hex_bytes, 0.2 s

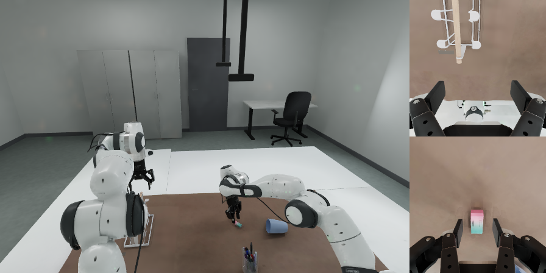R 191 945 1036, 19 97 -18, 66 1 75, 49. L -324 639 903, 5 99 -15, 99 -3 13, 88. Camera 976, 0 36 93, 100 0 0

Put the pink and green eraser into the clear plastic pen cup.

800800800800800800736800800800800800800012
